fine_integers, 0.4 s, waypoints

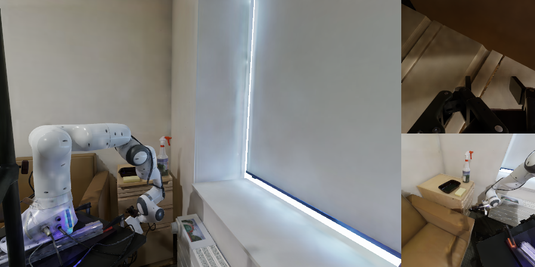R 534 193 -201, 18 92 -36, -34 40 85, 60. Camera -379 -821 531, 88 46 -12, 47 -88 2
53416,19287,-20137,-2589,23226,15342,5953

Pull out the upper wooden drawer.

49032,19561,-9563,-2621,20843,18719,8902
